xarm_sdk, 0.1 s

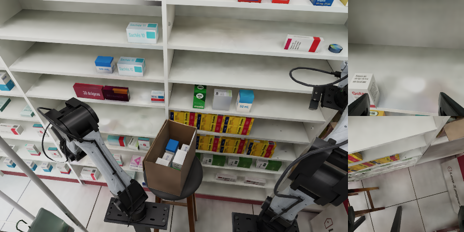R 259 -347 406, 45 -11 -89, -25 -97 -1, 98. L 355 520 129, 96 11 -28, 11 -99 0, 65. Camera -265 55 886, 68 8 -73, 12 -99 0
right.set_servo_cartesian([259.2, -347.1, 405.9, -179.4, -27.3, -15.0])
right.set_gripper_position(850)
left.set_servo_cartesian([354.6, 520.4, 129.4, 179.4, -74.0, 7.0])
left.set_gripper_position(563)

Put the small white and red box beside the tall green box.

right.set_servo_cartesian([259.3, -347.1, 405.7, -179.4, -27.3, -15.1])
left.set_servo_cartesian([351.1, 540.8, 113.1, 175.7, -75.3, 8.8])
